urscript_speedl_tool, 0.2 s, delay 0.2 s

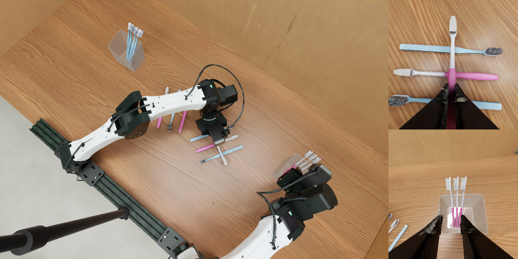R 341 770 63, 46 68 57, 74 6 -67, 24. L 84 917 211, 19 84 -52, -92 -4 -39, 11. Camera 946, 1 97 26, 100 -1 0

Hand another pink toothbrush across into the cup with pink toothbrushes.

speedl(in_tool([-0.024, -0.111, -0.034, 0.09, -0.02, 0.19]), a=5) # right
rq_move(114) # right
speedl(in_tool([0.039, 0.014, -0.074, 0.17, 0.34, -0.23]), a=5) # left
rq_move(255) # left
